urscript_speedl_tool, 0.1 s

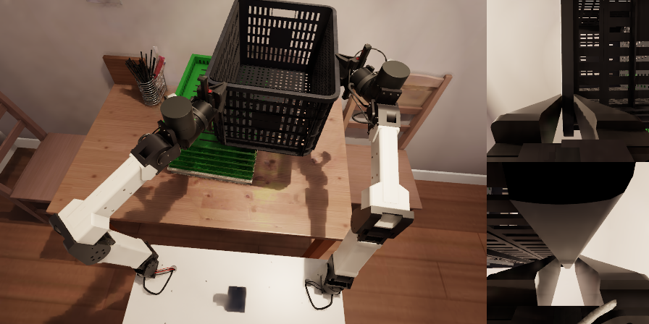R 273 492 668, -44 2 90, 3 -100 4, 14. L -40 485 535, 48 1 88, -1 100 -1, 15. Camera 1004, 1 84 54, 100 -2 0

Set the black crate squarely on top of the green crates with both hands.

speedl(in_tool([0.114, -0.019, 0.089, 0.02, -0.02, 0.05]), a=5) # right
rq_move(255) # right
speedl(in_tool([-0.139, 0.018, -0.040, 0.00, 0.00, 0.00]), a=5) # left
rq_move(255) # left
